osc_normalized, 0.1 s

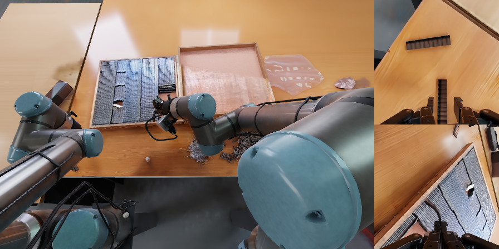R 430 151 94, 37 56 -74, 44 60 67, 4. L 314 445 44, 0 0 -100, 83 56 0, 33. Camera 48 24 787, 42 1 -91, -1 -100 -2

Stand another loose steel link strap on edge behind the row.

[0.015, -0.015, -0.018, -0.036, 0.063, -0.078, 1.00, -0.001, 0.004, -0.023, 0.005, -0.005, 0.000, 0.43]
